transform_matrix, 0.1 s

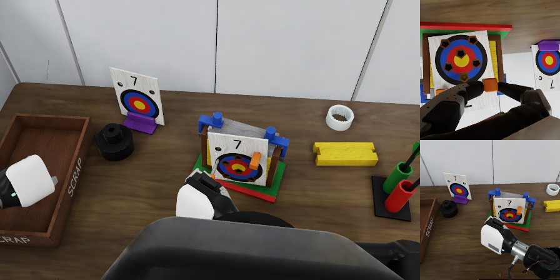R 409 40 130, 89 -7 -45, 12 99 7, 16, tips -5 125 180, -4 159 176, -14 122 115, -33 124 111, -52 128 109. L 446 448 41, 50 35 -80, 54 -84 -4, 24, tips 9 122 179, 7 164 176, 17 123 114, 36 124 110, 55 128 108. Camera -3 21 815, 61 2 -79, 4 -100 0
right matrix: -0.436 0.115 0.892 0.409 0.116 0.991 -0.071 0.040 -0.892 0.073 -0.446 0.130; gripper: 0.016; thumb: -0.005 0.125 0.180; index: -0.004 0.159 0.176; middle: -0.014 0.122 0.115; ring: -0.033 0.124 0.111; little: -0.052 0.128 0.109
left matrix: 0.684 0.536 0.496 0.446 0.409 -0.844 0.348 0.448 0.605 -0.035 -0.796 0.041; gripper: 0.024; thumb: 0.009 0.122 0.179; index: 0.007 0.164 0.176; middle: 0.017 0.123 0.114; ring: 0.036 0.124 0.110; little: 0.055 0.128 0.108

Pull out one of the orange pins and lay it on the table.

right matrix: -0.468 0.094 0.879 0.401 0.114 0.992 -0.045 -0.014 -0.876 0.079 -0.475 0.105; gripper: 0.000
left matrix: 0.734 0.485 0.476 0.439 0.413 -0.874 0.255 0.430 0.540 0.009 -0.842 0.086; gripper: 0.031; index: 0.007 0.163 0.175
